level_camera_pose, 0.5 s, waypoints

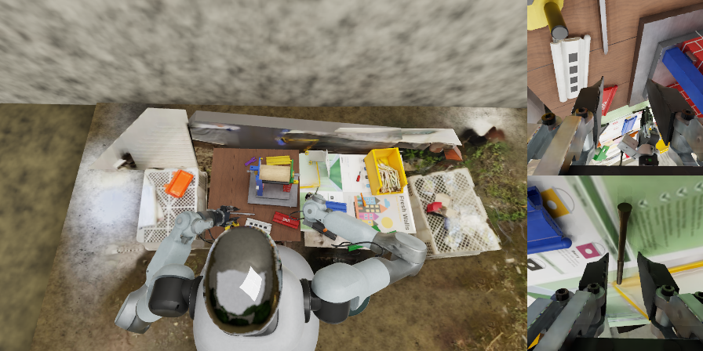R 258 1326 352, 19 87 45, -92 0 39, 23. L -120 1225 239, 56 78 28, 8 -39 92, 34. Camera 1337, 0 94 33, 100 0 0
R564831338519587545408500539023 L470806310556578528508461592034

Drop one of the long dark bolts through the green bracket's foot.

R564832338519588544408500539000 L470806310556578528508461592035
